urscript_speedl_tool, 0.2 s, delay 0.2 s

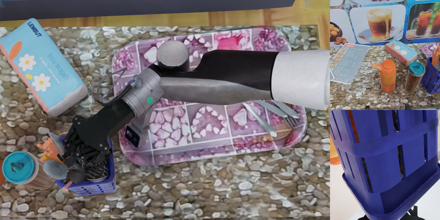R -165 738 117, -71 -8 -70, 69 -20 -69, 9. L -392 701 -61, 0 58 82, 100 2 -1, 69. Camera 959, 0 97 26, 100 0 0

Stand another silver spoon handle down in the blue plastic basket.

speedl(in_tool([-0.005, 0.000, -0.001, 0.00, 0.00, 0.00]), a=5) # right
rq_move(229) # right
speedl(in_tool([0.000, 0.000, 0.000, 0.00, 0.00, 0.00]), a=5) # left
rq_move(0) # left
